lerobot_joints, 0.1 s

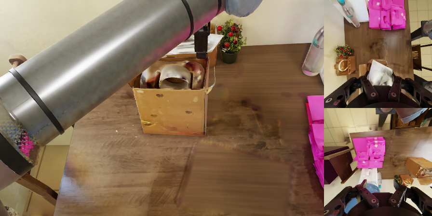R joints 44 -126 110 -94 -70 -40, 378 -373 431, 48 1 -88, 1 100 2, 87. L joints 48 -76 76 -90 -91 -130, 529 9 325, -1 0 -100, -100 3 1, 69. Camera 4 9 814, 57 13 -81, 8 -99 -10
{"right_j1.pos": 44.1, "right_j2.pos": -125.6, "right_j3.pos": 110.0, "right_j4.pos": -94.4, "right_j5.pos": -69.9, "right_j6.pos": -40.2, "right_grip.pos": 100, "left_j1.pos": 47.9, "left_j2.pos": -76.1, "left_j3.pos": 75.9, "left_j4.pos": -89.7, "left_j5.pos": -90.9, "left_j6.pos": -129.6, "left_grip.pos": 79}

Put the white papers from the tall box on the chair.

{"right_j1.pos": 44.1, "right_j2.pos": -125.6, "right_j3.pos": 110.0, "right_j4.pos": -94.4, "right_j5.pos": -69.9, "right_j6.pos": -40.2, "right_grip.pos": 100, "left_j1.pos": 47.9, "left_j2.pos": -79.2, "left_j3.pos": 79.5, "left_j4.pos": -90.4, "left_j5.pos": -90.6, "left_j6.pos": -126.5, "left_grip.pos": 35}
